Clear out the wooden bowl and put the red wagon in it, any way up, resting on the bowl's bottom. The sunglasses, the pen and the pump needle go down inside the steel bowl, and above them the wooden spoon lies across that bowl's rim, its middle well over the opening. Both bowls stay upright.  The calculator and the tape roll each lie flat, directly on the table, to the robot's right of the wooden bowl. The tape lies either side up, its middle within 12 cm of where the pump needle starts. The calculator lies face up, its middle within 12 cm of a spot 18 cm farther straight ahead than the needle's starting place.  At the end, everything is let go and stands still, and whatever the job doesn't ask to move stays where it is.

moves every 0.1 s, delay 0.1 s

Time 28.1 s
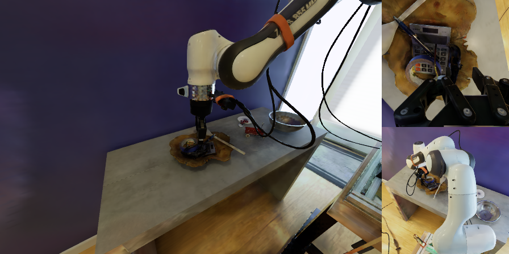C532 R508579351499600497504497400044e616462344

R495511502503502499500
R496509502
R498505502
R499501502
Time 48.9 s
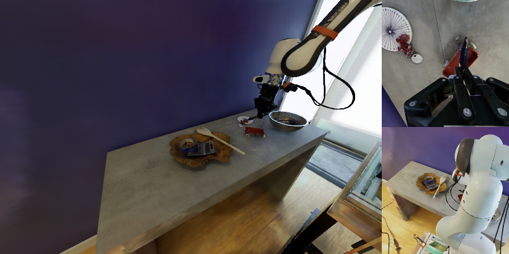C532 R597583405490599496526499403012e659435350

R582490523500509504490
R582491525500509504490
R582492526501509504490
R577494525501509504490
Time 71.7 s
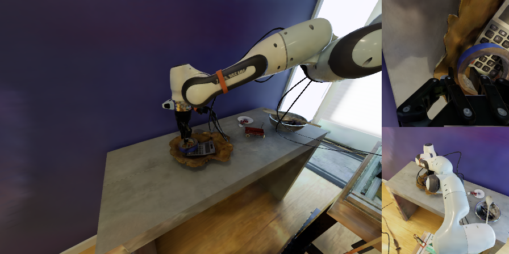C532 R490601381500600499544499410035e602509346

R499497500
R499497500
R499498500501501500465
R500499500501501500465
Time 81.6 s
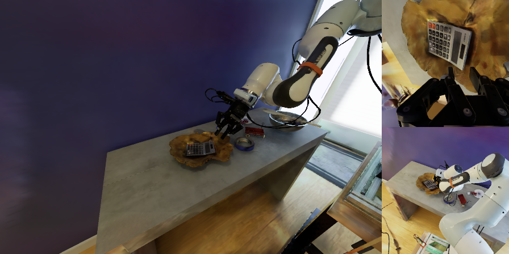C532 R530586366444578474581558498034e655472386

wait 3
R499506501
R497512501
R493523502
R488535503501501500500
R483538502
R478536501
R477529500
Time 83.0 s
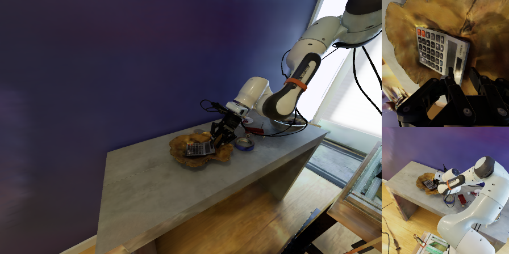C532 R525600366445580474583556498034e646481387

R490509502
R492506502
R494505502
R495504501
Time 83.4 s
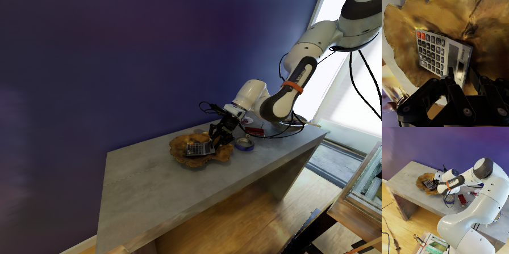C532 R523602367445579474582556497034e645484387

R495504501
R496504500
R497503500
R498502500
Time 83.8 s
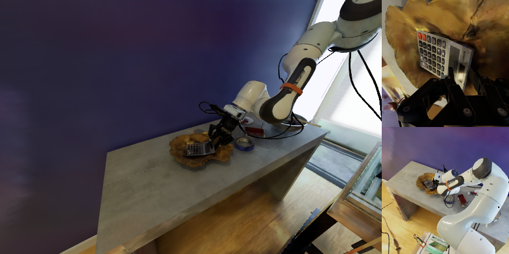C532 R522602367443579475582558497034e644484387

hold
hold
hold
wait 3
R501499500500500499465
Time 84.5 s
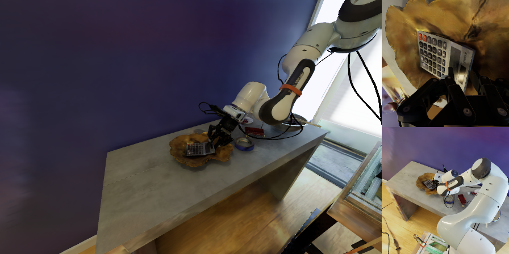C532 R522603367443578475581558497034e643485387

R501499500500500499465
R501499500500500499469
R501500500500500499474
R501500499500500499474
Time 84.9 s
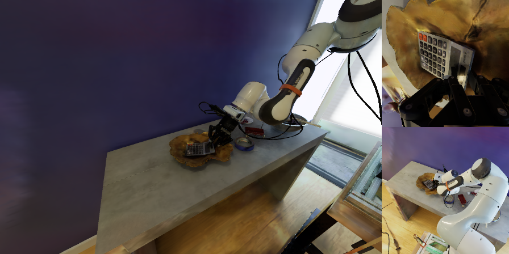C532 R521603367443578475581559497025e643485387

R501500499500500499474
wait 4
R500493499
R499485499500500500490
R495470499
R492457499500500501475
R491442500499500501477
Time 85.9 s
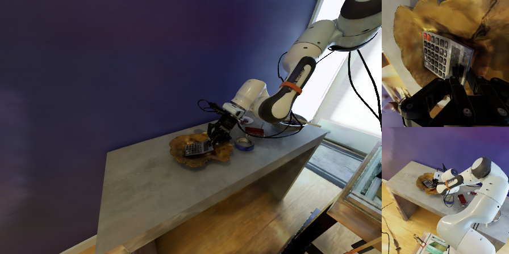C532 R519598367442578476580560498021e644483386

R492432499499500501481
R501432502499500500484
R510437505499501499488
R525454522499502500489
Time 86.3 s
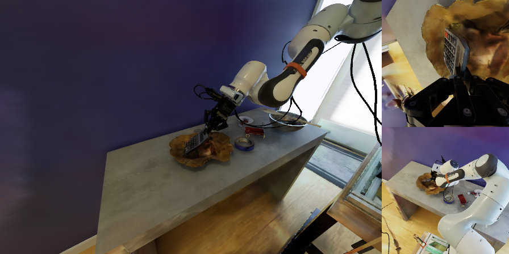C532 R515580368440577476579561499010e649476386

R537469538499503501489
R549483555499503502489
R556491566499503503490
R557492570498502504490
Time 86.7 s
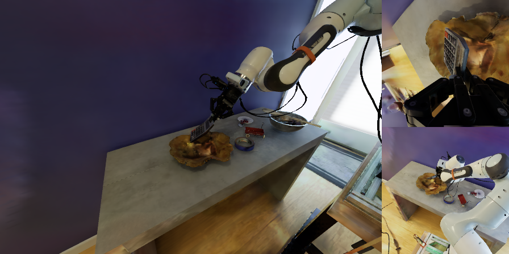C532 R524572380441578478580560496010e662471387

R555491570498502506490
R550490568498501507490
R547489567498501508490
R540492559498501508490
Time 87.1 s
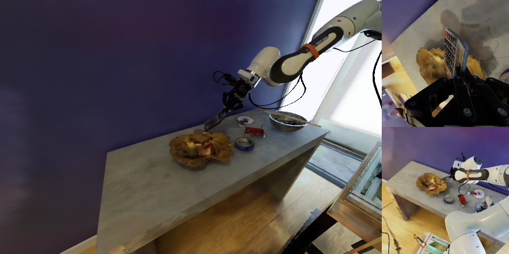C532 R544573403441579482581559494010e681474391

R532495554498501509490
R517510537498500508490
R505523523498499508490
R494535509498499507490
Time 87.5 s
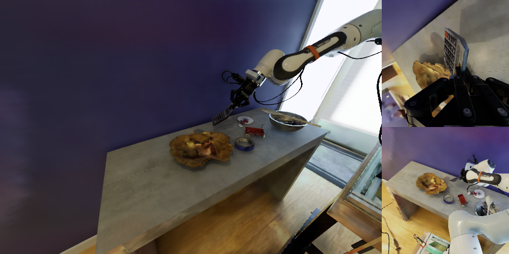C532 R556577418439577482579561491010e694481392

R489543503499499506490
R490538503500499506490
R492531506502500506490
R497524509502500506490e498522505
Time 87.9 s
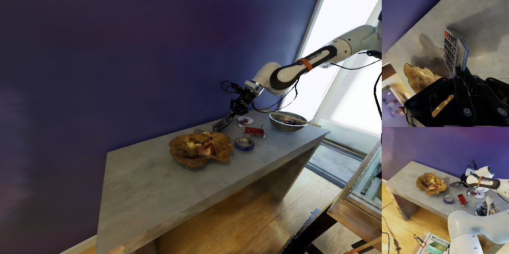C532 R557590417439576479579561490010e693490395

R504523510503501505490
R509528508502501503490
R511533507
R509533505501501501516
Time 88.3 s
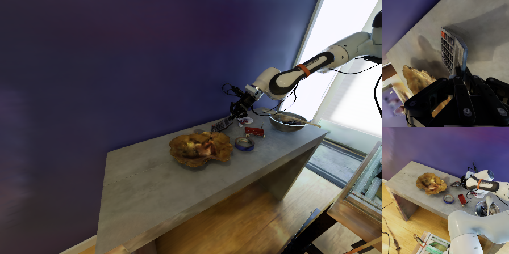C532 R557594418436574480576564491012e693494395

R506531504500500501516
R503525504500500501515
R496512506501500503507
R493501507502500504500
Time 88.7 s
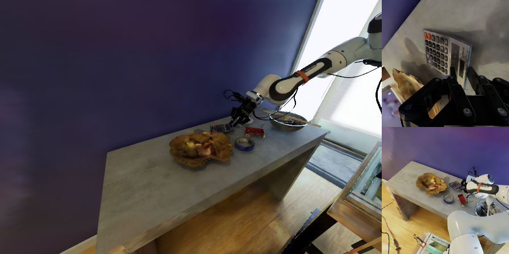C532 R561603417437575479578562490028e693497396

R493497508503500504500
R494496507503500504500
R494496507503500504500
R494497506502500503500
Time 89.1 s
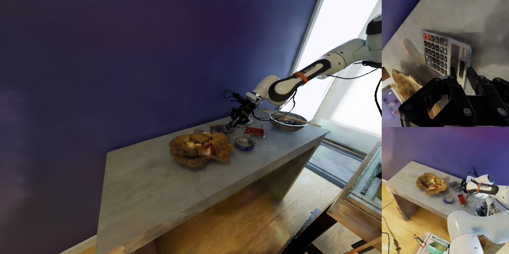C532 R561604418437575480577563490028e693498396

R495498504
R496498502
R497498501
R498498500
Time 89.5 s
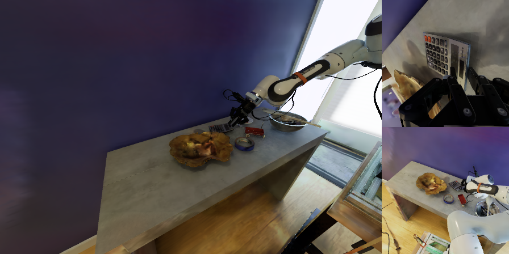C532 R560603419435574481576564492028e693498396

hold
hold
hold
hold
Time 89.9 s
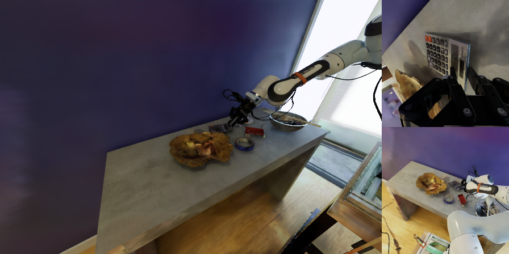C532 R559603419435574481576565492028e693499396

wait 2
R507497499
R513494498
R522480497
R529467495
R531460493500504497508
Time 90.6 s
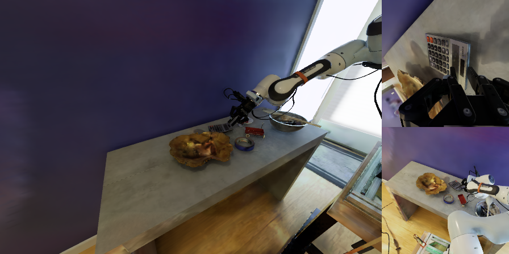C532 R560600420434572482575566491028e695498396

R532460491501508494508
R526465490501520487505
R520468491501531482500
R518471491500540477506
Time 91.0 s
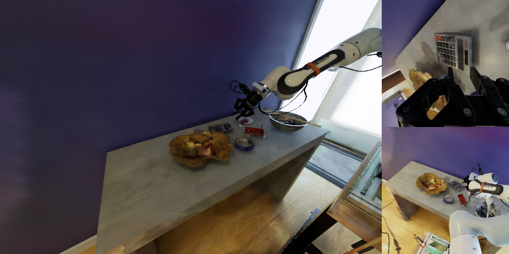C532 R565589420432572488573566481036e697486392

R518469496501545473507
R524463505502548472512
R527451518506547474506
R525440524509539482500
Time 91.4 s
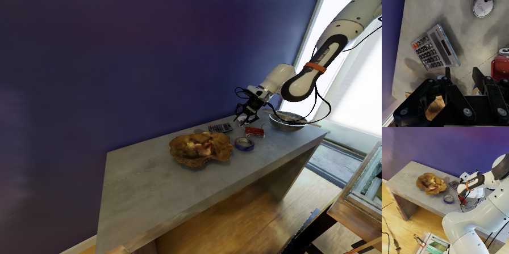C532 R567594410451587502573542446047e669460381

R528446511504541485506
R537469493496545485507
R542488482489550485511
R539494476486553486507
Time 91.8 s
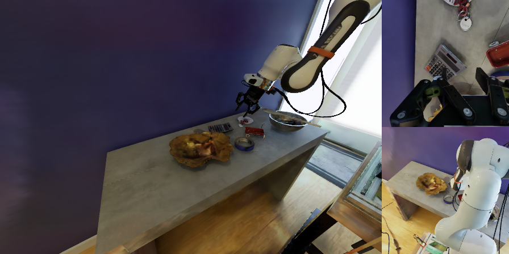C532 R571582414472594520553533422056e650441356

R536495475484554488511
R536495476482555490507
R533496480483551493511
R530497483484548494507
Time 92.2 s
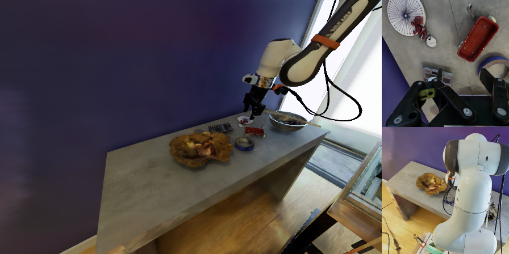C532 R579582405492599513509514401070e647437346

R524508487487537496500
R519518489490529497500
R514523494493519498500
R512525497495512498500
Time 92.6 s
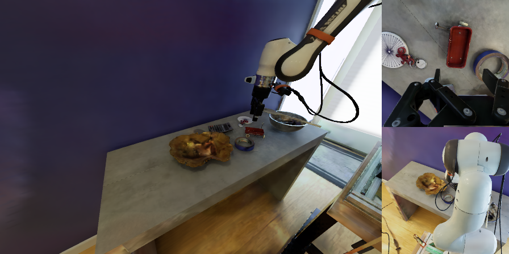C532 R583584401497600503475502403076e648437345

R510519500497508498500
R506511503499506499500
R503505504500505500500
R503502505500504500500
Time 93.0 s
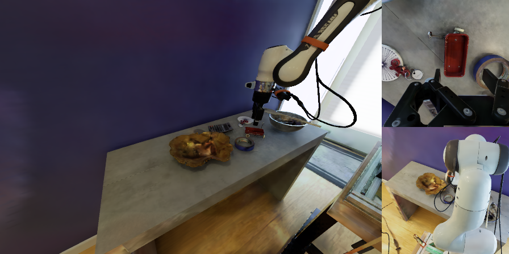C532 R585589400499600500471500404076e645439348

R503501504500504500500
R504501504500504500500
R504501504500503500500
R503501503
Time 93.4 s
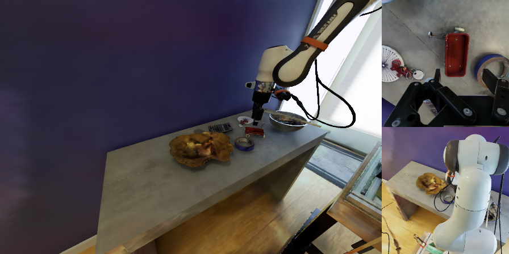C532 R585589400499600500469500405076e645439348

R502501501
hold
hold
hold
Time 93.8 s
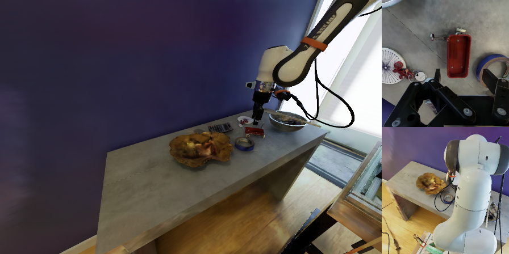C532 R586589401499600500467500406076e645439349

hold
R500505499
R501510499
R503523498
R504534497500498499500
R505541496
R506544497500497499500
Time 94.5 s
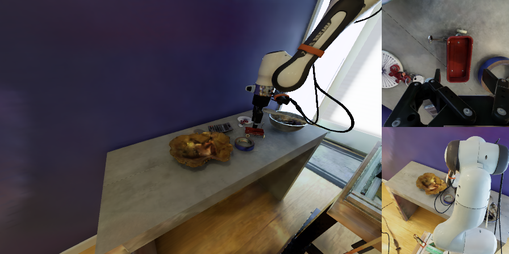C532 R587595400499600500467500405076e643442351

R504536499
R502527502
R500514504
R499506506
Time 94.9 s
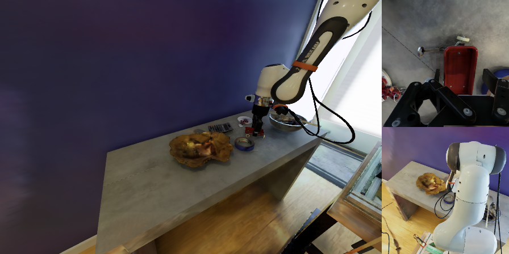C532 R588606398499600499468499405076e638447356

R500500505
R500499505
R501499504500498500460
R502499503500498500460
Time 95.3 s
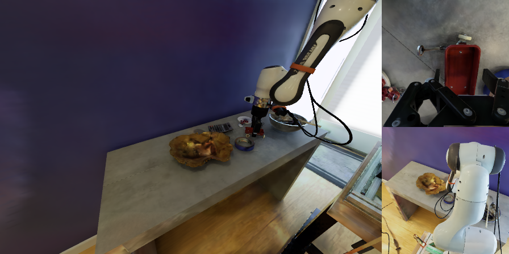C532 R588607399499600500468499405074e637449356

R502499502500499500460
R501500501500499500460
R500500499500499500460
R500500499500499500460
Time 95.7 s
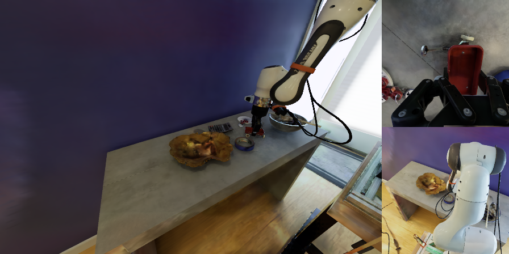C532 R588607400499600500469500405051e638449357

R500500499500499500460
R500500499500499500460
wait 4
R501492500
R501484500
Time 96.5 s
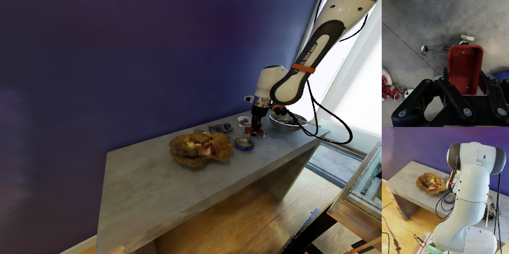C532 R588607400499600500470500405051e638448356

R501465500500499500490
R502447499500497500490
R496440495499495499490
R492440490499493499490
R471453478499490499490
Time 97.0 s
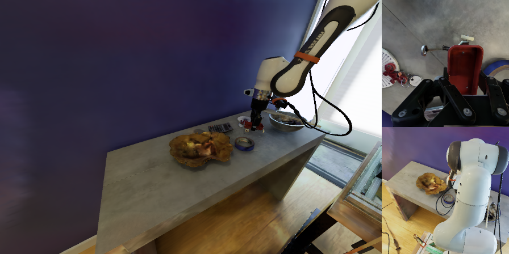C532 R585596401498600500473500404051e642444353

R453467470499488499490
R435481464499487498490
R423491463500487498490
R416497464500488498490
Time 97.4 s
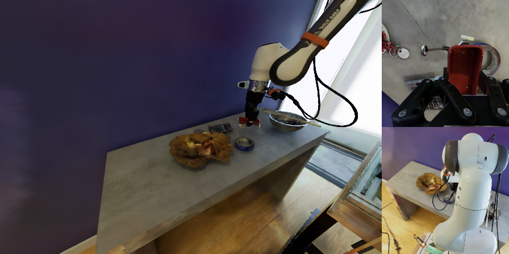C532 R571586393497600500487500401051e643440348

R413502466500489498490
R412504468499490497490
R411505470500490497490
R410505470500490498490e451542497
